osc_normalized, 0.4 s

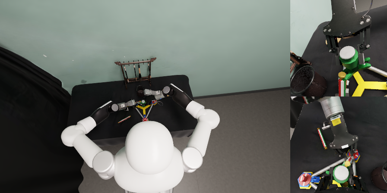R 481 9 169, -4 80 -61, 100 5 0, 34. L 507 74 101, 39 -72 -57, -91 -22 -35, 14. Camera 0 -2 1267, 44 0 -90, -5 -100 -2

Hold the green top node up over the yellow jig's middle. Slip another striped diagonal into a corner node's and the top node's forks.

[0.000, 0.000, 0.000, 0.000, 0.000, 0.000, 1.00, 0.005, 0.012, 0.006, -0.001, 0.010, -0.007, 1.00]
